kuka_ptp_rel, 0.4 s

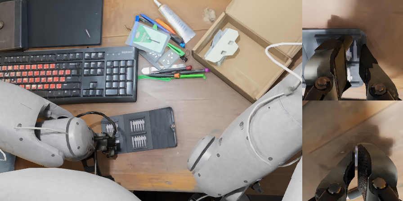R joints 11 -66 -68 -128 -66 -13 43, 145 -182 13, -1 0 -100, 53 85 -1, 2. L joints -2 -71 50 -117 83 -38 -33, 182 119 16, 0 0 -100, -16 99 0, 7. Camera 152 -201 854, 17 23 -96, 5 -97 -23

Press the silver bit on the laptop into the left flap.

R: PTP_REL {A1 1.66, A2 -0.82, A3 1.59, A4 -1.43, A5 1.63, A6 -1.71, A7 0.52}
R: GRIP(0.0)
L: PTP_REL {A1 -5.77, A2 0.53, A3 0.58, A4 -2.78, A5 -2.33, A6 0.31, A7 2.03}
L: GRIP(18.4)
